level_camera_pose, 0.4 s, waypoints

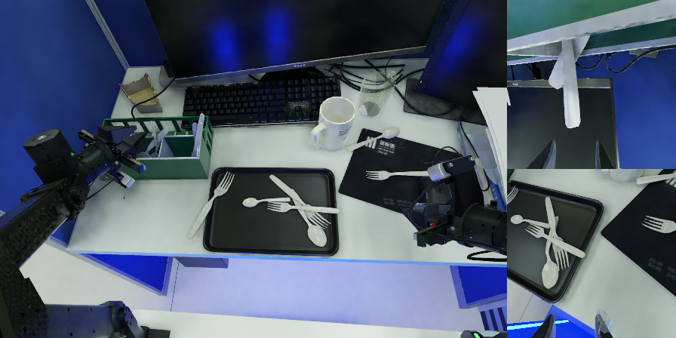R 226 539 211, -49 70 53, 87 32 37, 24. L -304 554 422, 47 34 82, -85 -8 52, 26. Camera 723, -8 87 49, 100 9 0
R557635303451570553587532537024 L424638355547534582415492552026

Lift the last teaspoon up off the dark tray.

R544639309453578541580518557023 L424636351549535580416494554026
